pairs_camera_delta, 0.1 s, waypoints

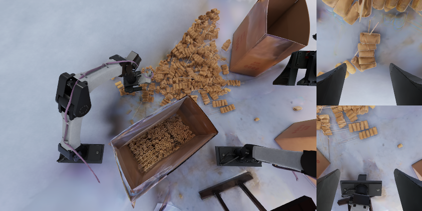R 469 -88 455, -1 -19 98, 100 2 1, 87. L -173 -118 804, 14 28 95, 9 95 -29, 69. Camera 830, -1 -28 -96

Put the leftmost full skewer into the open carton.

L: position x=+3 y=+4 z=+8 rotation rx=-0.3 ry=-0.1 rz=+0.0 grip=-1
